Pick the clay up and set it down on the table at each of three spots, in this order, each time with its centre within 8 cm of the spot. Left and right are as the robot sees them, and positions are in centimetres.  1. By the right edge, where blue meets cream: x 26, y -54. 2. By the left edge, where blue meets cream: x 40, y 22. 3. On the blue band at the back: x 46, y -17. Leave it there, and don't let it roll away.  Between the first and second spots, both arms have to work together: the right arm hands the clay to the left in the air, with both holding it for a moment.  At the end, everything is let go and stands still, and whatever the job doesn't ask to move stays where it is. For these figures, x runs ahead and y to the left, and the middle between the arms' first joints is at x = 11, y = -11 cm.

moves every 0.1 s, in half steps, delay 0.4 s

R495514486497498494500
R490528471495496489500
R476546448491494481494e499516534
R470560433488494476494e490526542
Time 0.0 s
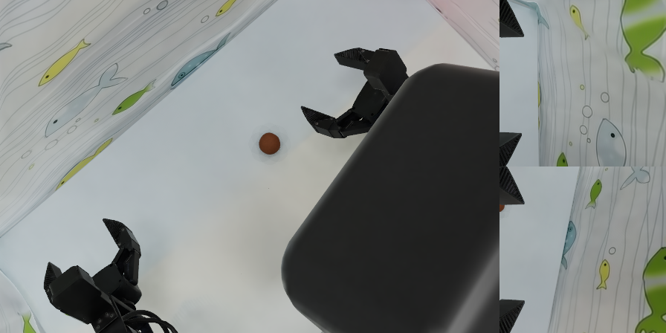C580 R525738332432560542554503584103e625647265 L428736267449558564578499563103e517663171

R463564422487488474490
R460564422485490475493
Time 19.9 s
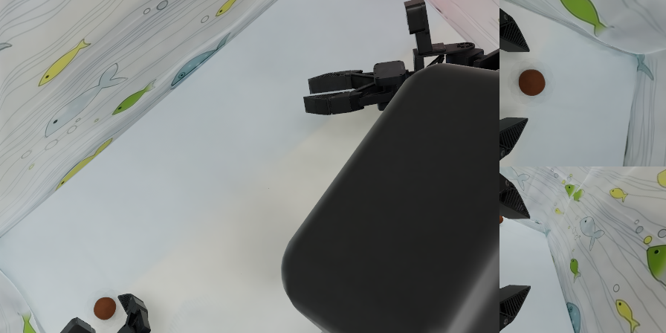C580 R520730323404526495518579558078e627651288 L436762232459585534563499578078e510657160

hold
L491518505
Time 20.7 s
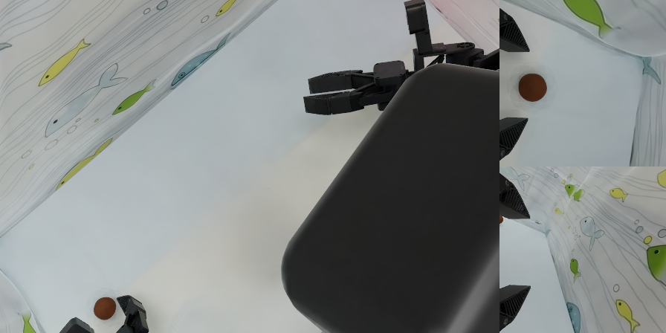C580 R520730323404526495518579558078e627651288 L434767232459585533563500578078e508659163

L495510513503500500488
L498506510501500501488
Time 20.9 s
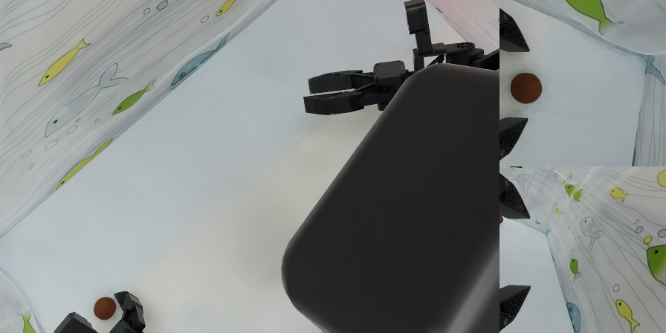C580 R520730323404526495518579558078e627651288 L432771233459585532563500578077e505662165

L501504510500500500488e487500498
L500502508501500499488e487500498
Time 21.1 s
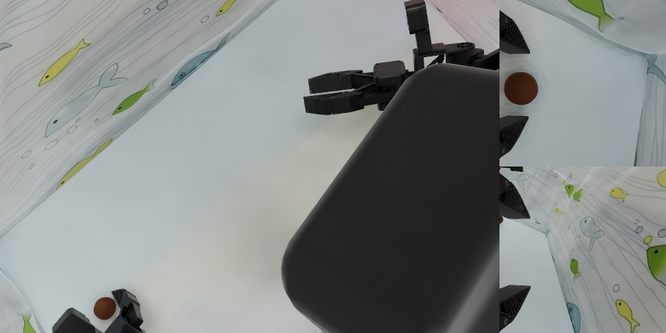C580 R520730323404526495518579558078e627651288 L431773234459585532562501578073e504663167

L497500506501502501488
L497500506501502501488
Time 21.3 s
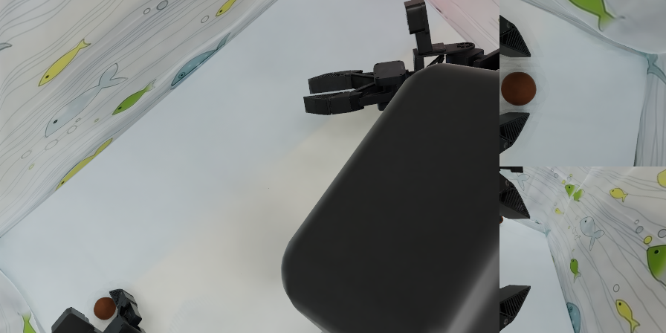C580 R520730323404526495518579558078e627651288 L430774234458585533562500578065e504663168

L500500503500500500488
L500500503500500500488
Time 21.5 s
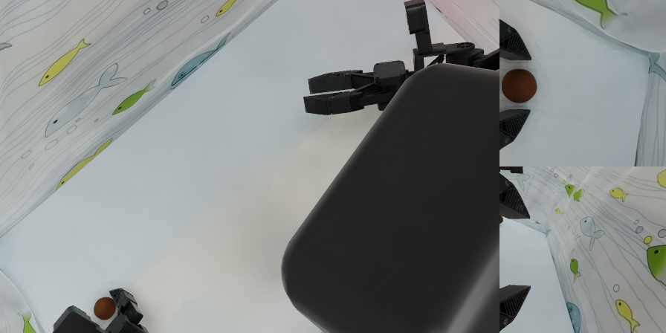C580 R520730323404526495518579558078e627651288 L431774235459585532562500579058e503663168

L500500503500500500488
L500500503500500500488
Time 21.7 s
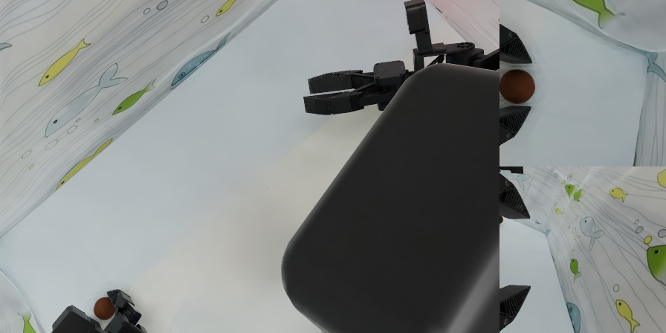C580 R520730323404526495518579558078e627651288 L430774235459585533562500578050e503663168

L499498501500500500488
L499500501500500500488
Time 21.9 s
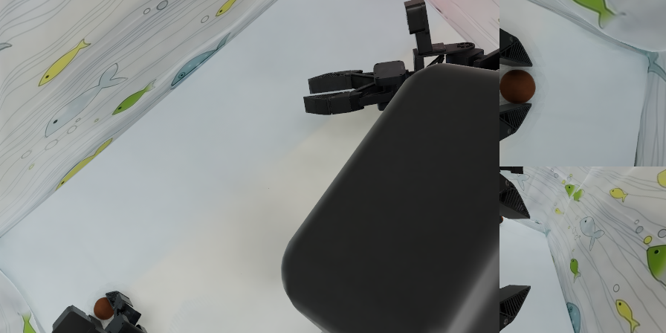C580 R520730323404526495518579558078e627651288 L430774235459585533562500578043e503663168

L500500500500500500488
L500500500500500500494
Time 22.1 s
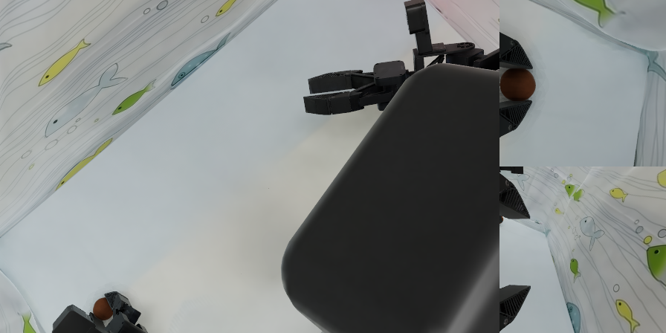C580 R520730323404526495518579558078e627651288 L430774235459585533562500578037e503663168

L504478507500500500494
L509456516500500500494
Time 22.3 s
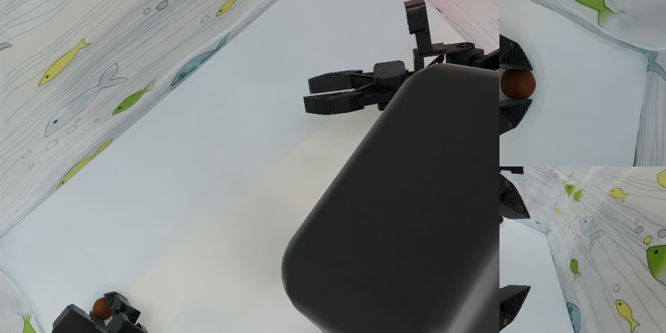C580 R520730323404526495518579558078e627651288 L430774235459585533562500578035e502663168

L526430539501506501504
L542418556500510500500
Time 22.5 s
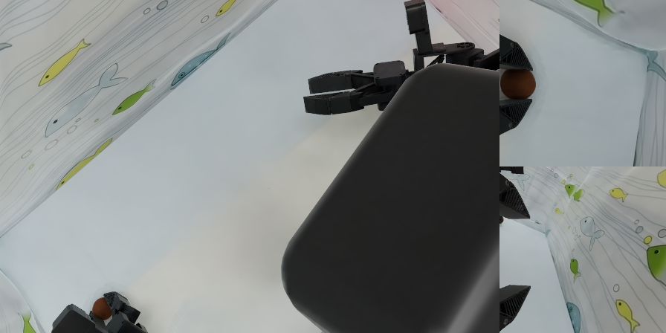C580 R520730323404526495518579558078e627651288 L430774235459585533562500578034e503663168

L561430588501520499500
L573450610503526500500
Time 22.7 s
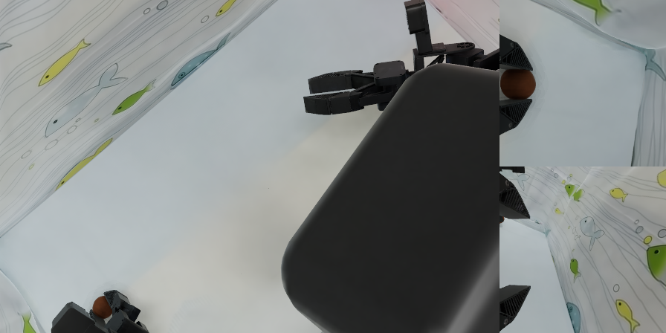C580 R520730323404526495518579558078e627651288 L431772237459585533562500578034e503663167

L578474621500530500500
L575484630503532500500
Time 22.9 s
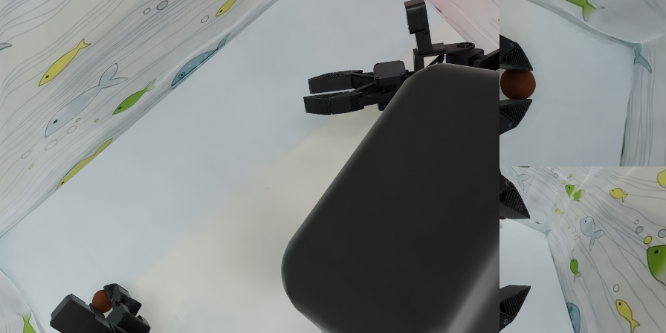C580 R520730323404526495518579558078e627651288 L433764241459585533564501577034e504662166

L574488634503534500500
L575494630503534500500
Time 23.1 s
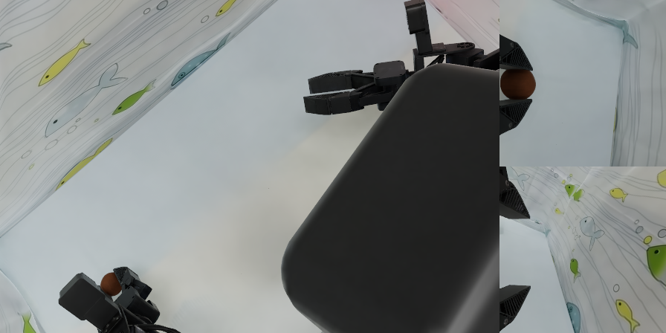C580 R520730323404526495518579558078e627651288 L440758250462585536569500572034e505662166

L575494632503534500500
L577496631503534500500
